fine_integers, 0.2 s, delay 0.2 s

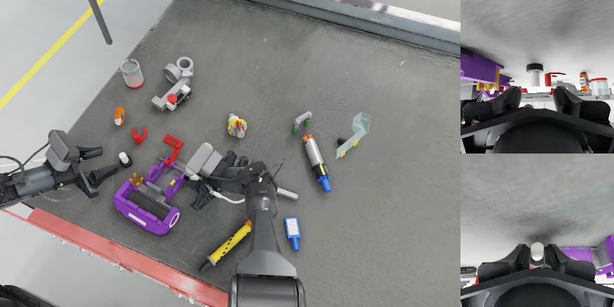R 429 0 23, 12 70 -70, -98 19 1, 17. L 379 223 59, 77 -39 -50, 47 88 3, 44. Camera 131 -195 760, 46 17 -87, 35 -94 0
42923,-37,2342,-15591,18953,6699,1675,37946,22310,5851,5338,20398,-2621,4352

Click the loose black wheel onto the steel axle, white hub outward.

42924,-47,2339,-15579,18947,6684,0,38086,22004,4970,4965,20442,-3074,4304
